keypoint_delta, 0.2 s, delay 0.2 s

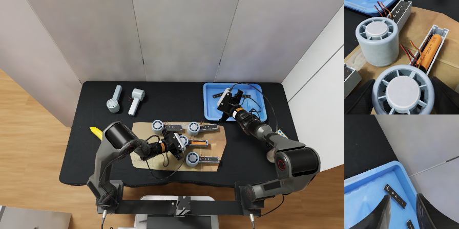R 241 840 514, -27 52 81, 44 -68 58, 25. L 52 964 352, 74 54 40, 48 0 -88, 59. Camera 1013, 0 89 46, 100 0 0

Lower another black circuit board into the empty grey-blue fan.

R497521557526537469538561467 L499505499482500535522499463
